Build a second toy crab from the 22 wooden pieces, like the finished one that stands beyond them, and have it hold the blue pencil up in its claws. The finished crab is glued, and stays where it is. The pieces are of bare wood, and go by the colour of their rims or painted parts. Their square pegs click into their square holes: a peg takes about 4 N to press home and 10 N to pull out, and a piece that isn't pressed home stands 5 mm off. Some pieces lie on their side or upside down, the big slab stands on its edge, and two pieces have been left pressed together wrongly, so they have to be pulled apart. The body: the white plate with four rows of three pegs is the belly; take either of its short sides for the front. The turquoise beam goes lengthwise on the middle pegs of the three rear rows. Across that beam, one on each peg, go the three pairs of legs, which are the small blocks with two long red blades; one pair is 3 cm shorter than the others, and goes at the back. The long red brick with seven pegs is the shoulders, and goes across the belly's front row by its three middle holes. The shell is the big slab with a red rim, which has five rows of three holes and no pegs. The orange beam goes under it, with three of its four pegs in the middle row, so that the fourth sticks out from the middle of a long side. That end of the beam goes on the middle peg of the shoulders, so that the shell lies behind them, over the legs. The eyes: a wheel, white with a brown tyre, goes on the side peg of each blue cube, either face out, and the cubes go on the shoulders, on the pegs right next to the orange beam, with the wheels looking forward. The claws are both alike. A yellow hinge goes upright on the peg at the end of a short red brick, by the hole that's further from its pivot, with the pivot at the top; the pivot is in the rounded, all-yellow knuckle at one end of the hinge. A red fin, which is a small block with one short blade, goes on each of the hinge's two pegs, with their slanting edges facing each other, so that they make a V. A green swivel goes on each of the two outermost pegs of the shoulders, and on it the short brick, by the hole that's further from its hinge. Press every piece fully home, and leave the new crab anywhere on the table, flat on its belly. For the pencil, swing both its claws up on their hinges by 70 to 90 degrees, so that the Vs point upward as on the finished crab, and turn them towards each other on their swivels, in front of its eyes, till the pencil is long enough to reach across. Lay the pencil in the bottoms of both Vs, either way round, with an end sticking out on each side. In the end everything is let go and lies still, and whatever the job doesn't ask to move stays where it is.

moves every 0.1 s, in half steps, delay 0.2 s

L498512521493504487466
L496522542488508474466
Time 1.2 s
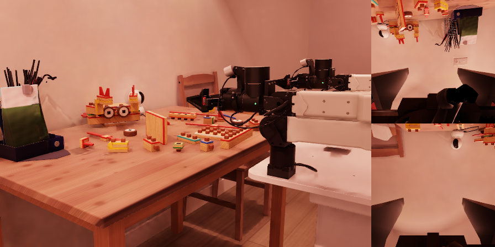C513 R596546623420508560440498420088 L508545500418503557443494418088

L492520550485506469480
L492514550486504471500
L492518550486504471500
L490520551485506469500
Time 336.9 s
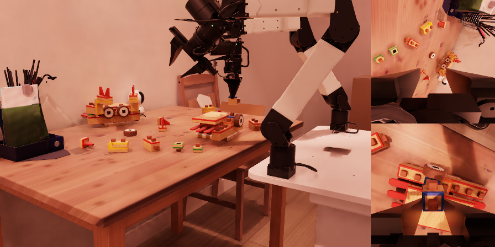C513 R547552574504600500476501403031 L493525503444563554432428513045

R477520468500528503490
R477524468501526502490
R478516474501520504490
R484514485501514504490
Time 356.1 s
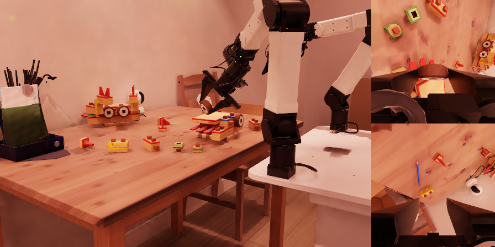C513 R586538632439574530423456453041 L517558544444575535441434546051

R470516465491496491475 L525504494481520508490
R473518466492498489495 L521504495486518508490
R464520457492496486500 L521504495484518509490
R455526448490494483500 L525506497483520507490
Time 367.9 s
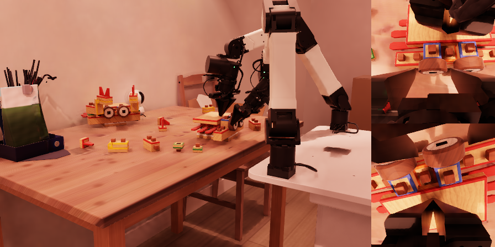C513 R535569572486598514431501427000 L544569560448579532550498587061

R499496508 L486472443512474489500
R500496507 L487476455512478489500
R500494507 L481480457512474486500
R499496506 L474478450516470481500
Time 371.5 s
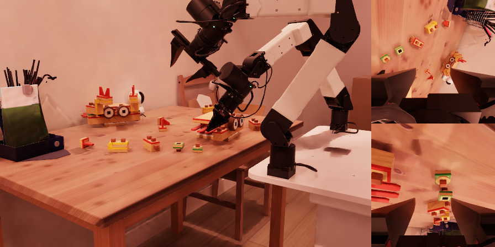C513 R522574531442581508488501401053 L495527503446565553430430516061

R492526486 L486488498504496505500
R494522485 L486490498504496505500
R494520485 L487490499504498505500
R494518485500496503500 L492492499
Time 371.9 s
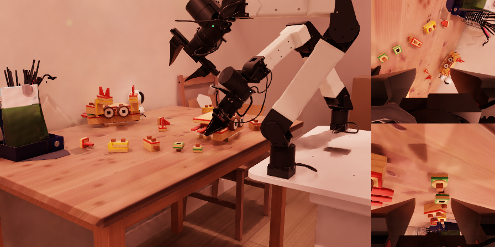C513 R521577530440580507490501400053 L494526503446564554430430514061

R492518486 L496496501
R493516487 L497498500
R497512490
R499506491
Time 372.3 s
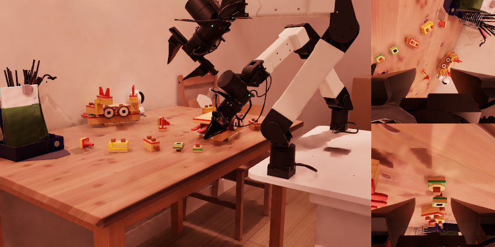C513 R520580529439579507491501400053 L493525503444563554431428513061

R499504491
R499506491
R499506491
R500504493
hold
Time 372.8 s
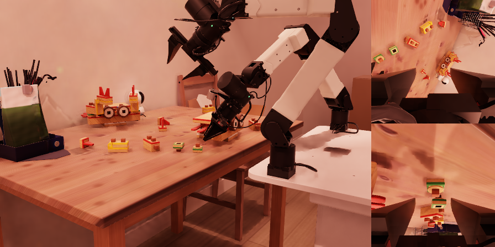C513 R520581528439579506491501400053 L493525503444563554431428512061

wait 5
R486520501
R470540502
R469544505
R473532507
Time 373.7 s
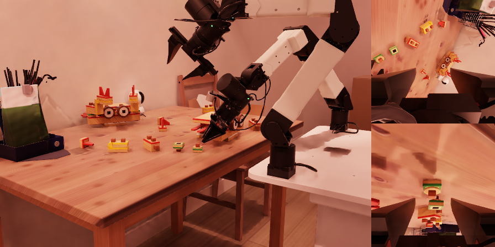C513 R518583527439579506492501400053 L493525503444563554431428512061

R480516502
R487510502
R494506505
R496502505
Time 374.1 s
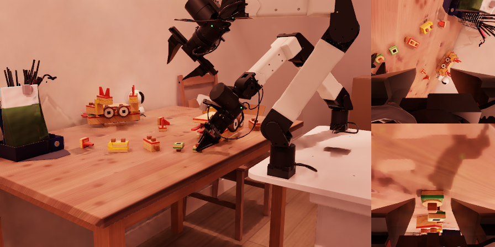C513 R514589527439579506492501400053 L493525503444563554431428512061

R498500504500500500466
R498502504500500500466
R498502504500500500479
R500502503500500500489
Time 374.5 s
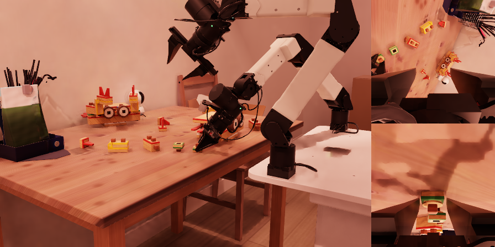C513 R513590528439579506492501400031 L493525503444563554431428512061

R500502503500500500489
R500502500500500500489
R501472502
R504440502
R502444503
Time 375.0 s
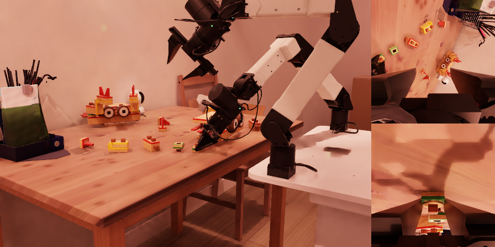C513 R513590528439579506492501400031 L493525503444563554431428512061

R507440513503492498490
R519442526507486490490
R522436531511486487490
R527438537509480486490
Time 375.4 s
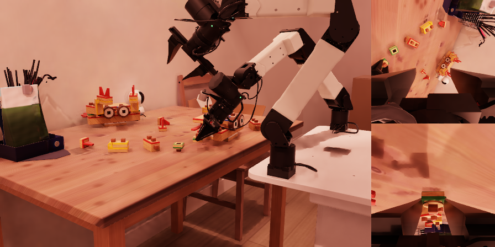C513 R514580529440580505495502400031 L493525503444563554431428512061

R535448541512474482490
R530460538509478486490
R533464538508476484490
R539462543507470483490
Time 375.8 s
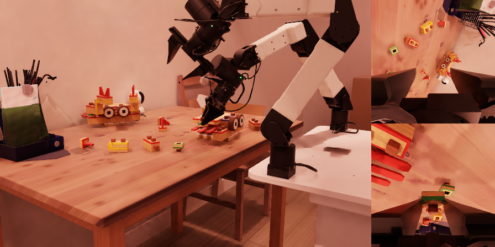C513 R519568538448585503509509401031 L493525503444563554431428512061

R530468538505476486490
R533470538503474488490
R540470542502468486490
R531472537502476489490
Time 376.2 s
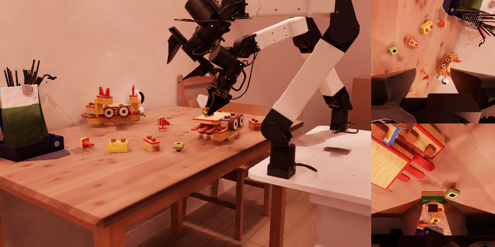C513 R523562546455589499523510403031 L493525503444563554431428512061

R533476538501474492490 L512514526497502490460
R543478543497466490490 L522528551495504479460
R533478538497474492490 L518526539494502482460
R528482532496476495490 L517526534494500482473
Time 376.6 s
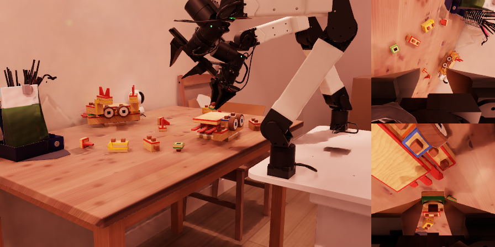C513 R531558556464593491542508410031 L495527508450567555428432516027

R533490528495474494490 L521530546492500479488
R535486539494474495490 L527538557490502475500
R525488524495480496490 L517526534493498483500
R527492520493478497490 L517524534491498484500
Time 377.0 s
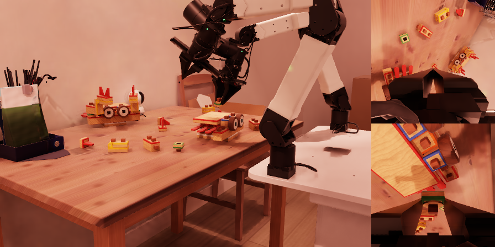C513 R534556563468594485553504415031 L498532516459574553421442521000

R532494527490476500490 L521528546487502482500
R535492539490474500490 L528538556485504479500
R525490524491480501490 L519526536489500485500
R527496520490480503490 L519524536488500487500
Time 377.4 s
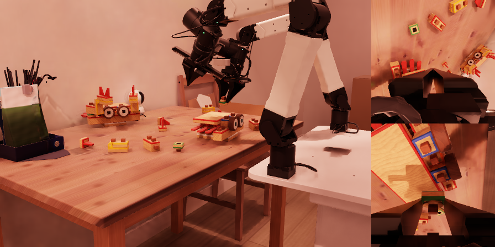C513 R539556570472593478563500423031 L503538526470582549416453527000

R532500527489478505490 L522530548484502485500
R533500538487476507490 L528540556482502481500
R521494522490480507490 L519528533486500488500
R524500520489480508490 L517526534485500489500
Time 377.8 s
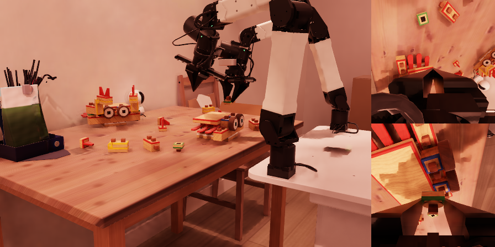C513 R544557578474592470572497431031 L507544536480588543413464533000

R530506525485478511490 L521530546482502488500
R531510537484478512490 L528540556478504486500
R520502520488482511490 L522528534483502490500
R520508518489482513490 L519526533483502493500
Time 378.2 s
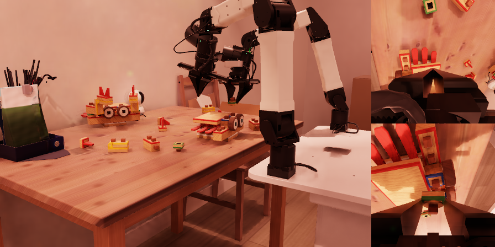C513 R549560586474588460580496440031 L512550547490594533411476539000

R525518521486482515490 L522530544477502492500
R528526532485482516490 L528542552474504492500
R517514517488486514490 L521532529480502492500
R509518506493490510490 L519528530479502495500
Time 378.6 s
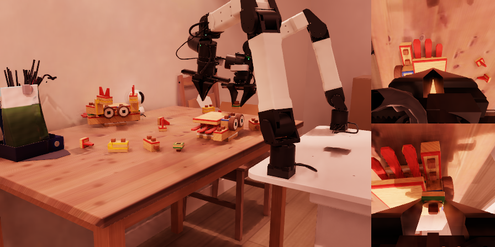C513 R553564592473584453585498447031 L515554555494597524411484544000

R507528500493492507490 L522532544478504496500
R510534503492494506490 L527542547475506496500
R507520500494496505490 L520530525478504496500
R502502496495498504490 L511532509482500498500
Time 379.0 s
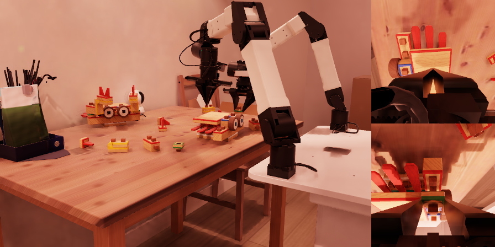C513 R555571595471581449588501452031 L519560565498599514413492548000

R501494492 L509536506486500501500
R503494490 L506540508488500501500
R503492490494498499490 L507534507490502500500
R503492490494498499490 L504526502493500500500
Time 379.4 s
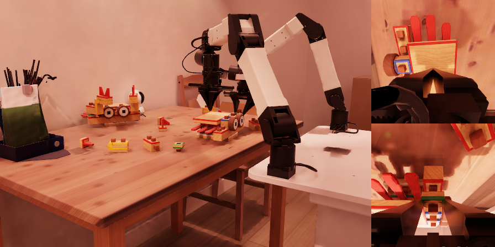C513 R555573596470581449588503453031 L522566570500600505413497550000

R503492490 L501522494493500500500
R503494493 L500520493
R502496496 L500522493493500500500
L500522493493500500500
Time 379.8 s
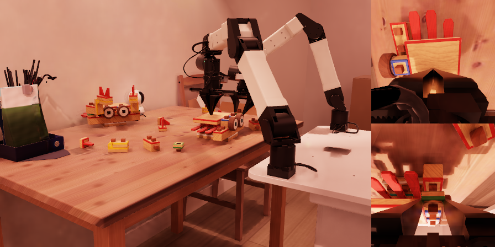C513 R555573595470580447588502453031 L523569570500600503414499550000

L501520492493500500500
L501520492493500500500
L502524489492500499500
L502522489492500499500
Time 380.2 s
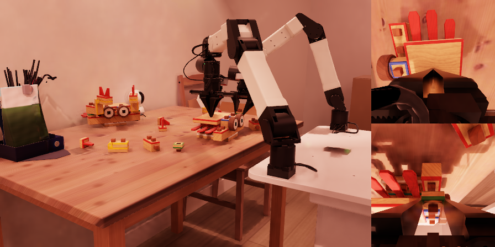C513 R555572595471579447588501453031 L523571570500600502414499551000

L502522489492500499500
L502522489492500499500
L502522489492500499500
L502522489492500499500
L500522490492500499500
L502522489492500499500
L502522489492500499500
L500520490492500499500
L501520492492500499500
L501520492493498500500
L500520490493498500500
L500520490493500500500
L500520490493500497500
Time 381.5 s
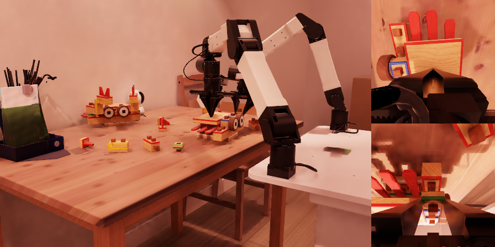C513 R555572595471579447588501453031 L523571570500600502414499551000

L500520490492500499500
R497504500 L503520490492500499500
R497506500 L501520492494500499500
R496508501 L501520492494500499500
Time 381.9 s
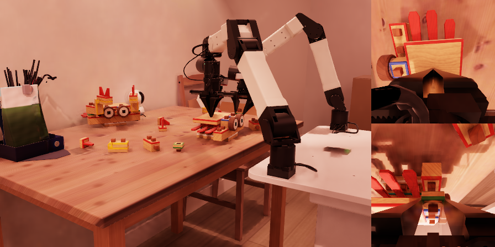C513 R555572595471579447588501453031 L523571570500600502414499550000

R496510501 L501520492492500499500
R496508501 L500520490492500499500
R494508499 L500520490493500497500
R497508500 L501520492494500499500
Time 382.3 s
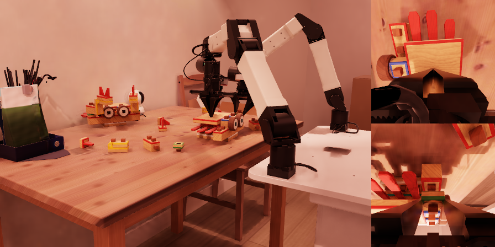C513 R555573594471579447589501454031 L523571570500600502414499550000

R497508500 L503520490493500497500
R498508501 L503520490492500499500
R500508500 L503520490492500499500
R500510500 L501520492494500499500
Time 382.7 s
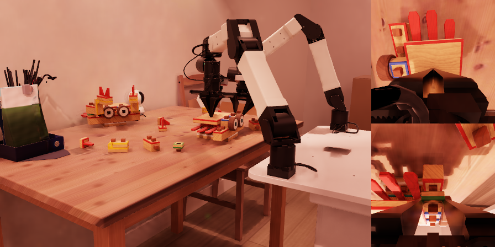C513 R554574594471579447589502454031 L523571570500600502414499550000

R501512502 L501520492494500499500
R503514500 L501520492492500499500
R501514502 L500520490492500499500
R502516503 L500520490492500499500
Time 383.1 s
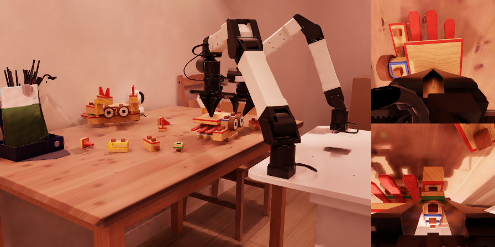C513 R554575594471579447589502454031 L523571570500600502414499550000

R505518504502502496490 L500520490493500497500
R506516505504502495490 L501520492494498499500
R506516505504502495490 L503520490494500499500
R506514505 L503520490492500499500
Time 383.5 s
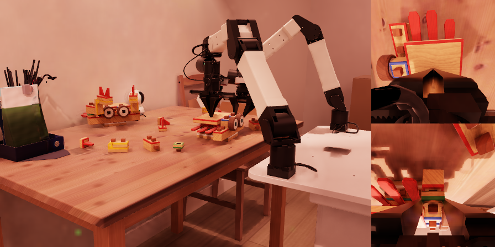C513 R554576594470579446589502454031 L523571570500600502414499550000

R505514506 L501520492492500499500
R505514506 L501520492492500499500
R505514506 L501520492493500497500
R505512506 L500520490494500499500
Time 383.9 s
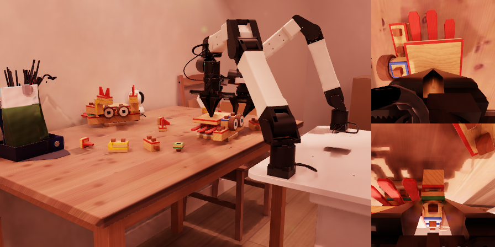C513 R554576594470579446589502454031 L523571570500600502414499550000

R504510505 L501520492494500499500
R504508505 L503520490492500499500
R504506505 L501520492492500499500
R505506504 L500520490492500499500
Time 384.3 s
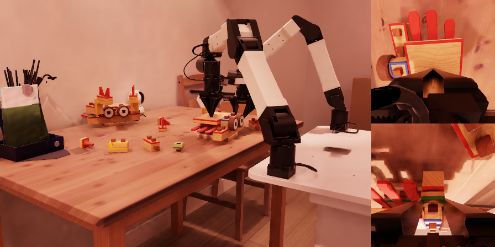C513 R554577594471579446589501454031 L523571570500600502414499550000

R502504503 L501520492493500497500
R502502503 L500520490494500499500
R504502502 L501520492494500499500
R504502502 L501520492492500499500
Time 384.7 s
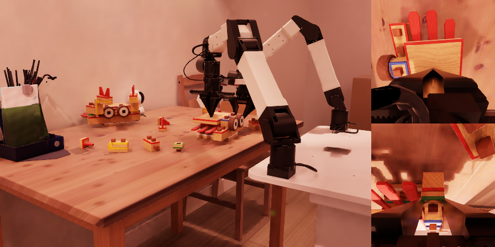C513 R554577594471579447588501453031 L523571570500600502414499550000

R502502503 L501520492492500499500
R502502503 L502520489492500499500
R504502502 L500520490494498499500
R504502502 L500520490494498499500
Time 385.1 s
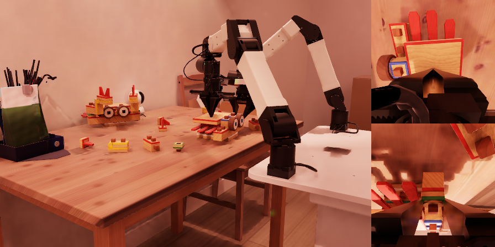C513 R554577594471579447588501453031 L523571570500600502414499550000

R504502502 L501520492492500499500
R502502503 L501520492492500499500
R502502503 L500520490492500499500
R504502502 L500520490494500499500
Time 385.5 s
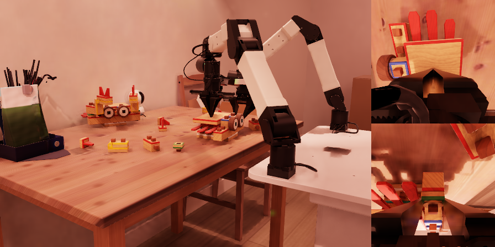C513 R554577594471580447588501453031 L523571570500600502414499550000

R502502503 L501520492494500499500
R502502503 L501520492492500499500
R504502502 L501520492492500499500
L500520490492500499500
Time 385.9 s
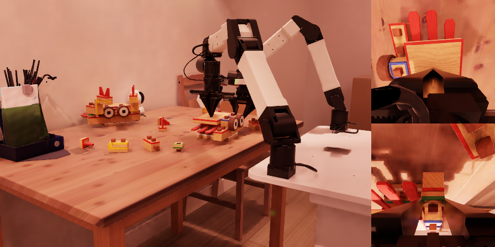C513 R554577594471580447589501453031 L523571570500600502414499550000

L500520490494500499500
L501520492494500499500
L501520492492500499500
L500520490492500499500
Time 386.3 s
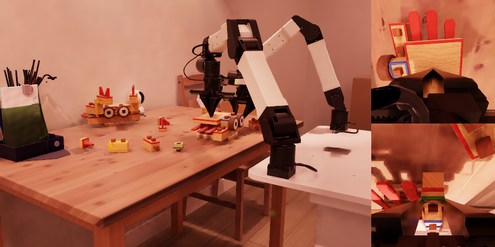C513 R554577594471580447589502453031 L523571570500600502414499550000

L500520490492500499500
L500520490494500499500
R503504500 L501520492494500499500
R503508500 L501520492492500499500
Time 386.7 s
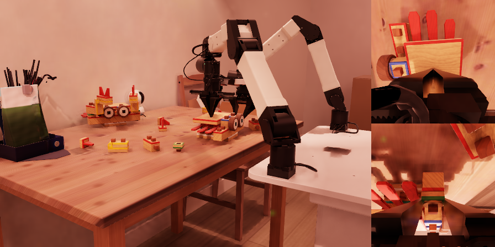C513 R554577594471580447589502453031 L523571570500600502414499550000

R503508500 L501520492492500499500
R500506500 L500520490492498499500
R499500498498500501490 L500520490494498499500
R496496498497500502490 L500520490494500499500
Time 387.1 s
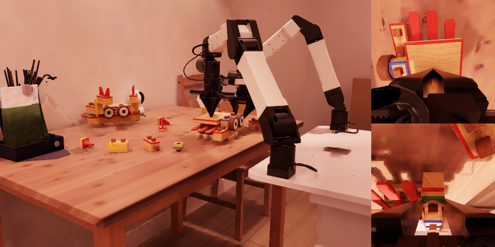C513 R554577594471580447588502453031 L523571570500600502414499550000

R495496496497500502516 L501520492492500499500
R495496496497500502516 L501520492492500499500
R491490491492498506511 L502520489492500499500
R474472474483496517500 L500520490494500499500
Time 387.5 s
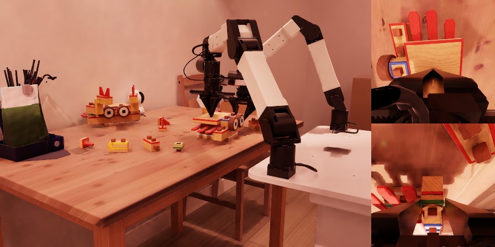C513 R556579596474583451588500452039 L523571570500600502414499550000

R471470474481496518500 L500520490494500499500
R474472474483496517500 L501520492492500499500
R479476478485498513500 L501520492492500499500
R497464502490498510500 L500520490492500499500
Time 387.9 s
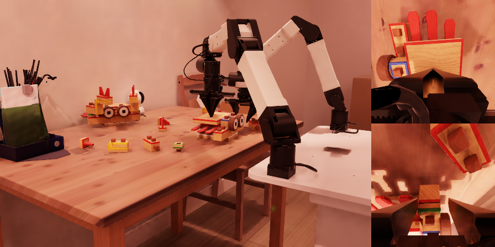C513 R556580596474583450588499452046 L523571570500600502414499550000

R516450525495498506500 L500520490494500499500
R527462530512490499500 L501520492494500499500
R527484517524482495500 L501520492492500499500
R528502514533480494508 L501520492492500499500
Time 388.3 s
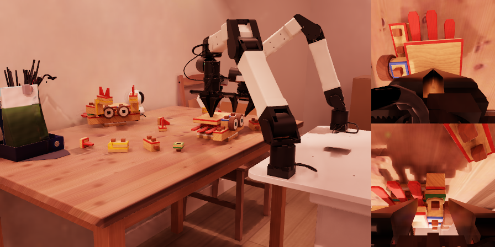C513 R556574599470581449588504453046 L523571570500600502414499550000

R528504514534480495508 L500520490492500499500
R527504517534478495505 L500520490494500499500
R528506519534478493500 L500520490494500499500
R530508518533478491500 L501520492492500499500
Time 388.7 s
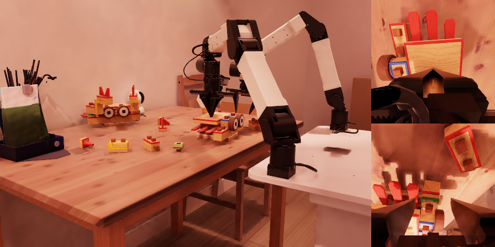C513 R560572604478591466594511468053 L523571570500600502414499550000

R530506518533476491500 L503520490492500499500
R530506518533476491500 L502520489492500499500
R528506519534476493500 L500520490494498499500
R528506519533478491500 L501520492494500499500
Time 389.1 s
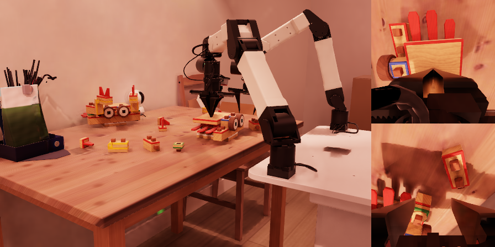C513 R563573608485597482598512483054 L523571570500600502414499550000

R527506520533478491500 L501520492492500499500
R524506520531478492500 L501520492492500499500
R520506518529480492500 L500520490492500499500
R514504512521484495500 L500520490493500497500
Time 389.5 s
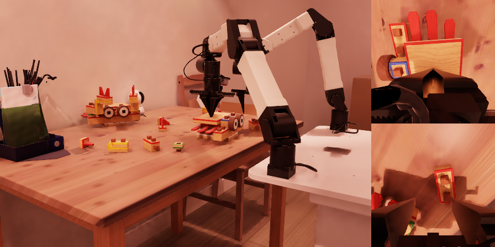C513 R568573611492600502600508500054 L523571570500600502414499550000

R513506508515488497500 L501520492494500499500
R511508509512492496500 L503520490494500499500
R511510509511492495500 L503520490492500499500
R510510507511492495500 L501520492492500499500
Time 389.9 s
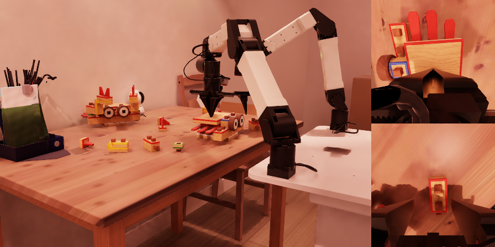C513 R570573614494599515599504511054 L523571570500600502414499550000

R510508503508494497500 L501520492492500499500
R506506501 L500520490493500497500
R504502499 L500520490494500499500
R504500499 L503520490494500499500
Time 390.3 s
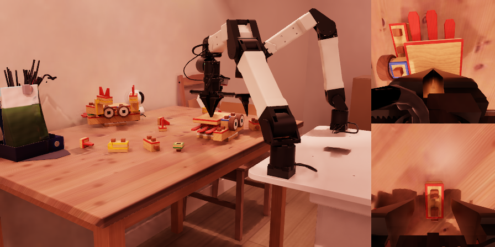C513 R571575615495598521599502515054 L523571570500600502414499550000

R506500498 L501520492492500499500
R504500499 L501520492492500499500
L500520490492500499500
L500520490494498499500
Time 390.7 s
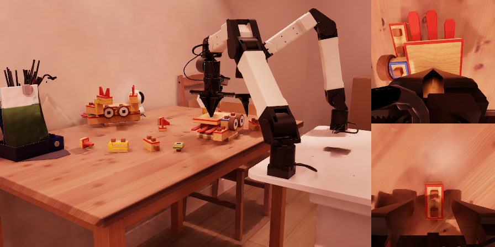C513 R571575615495598521599502515054 L523571570500600502414499550000

L501520492494500499500
L501520492492500499500
L501520492492500499500
L500520490492500499500
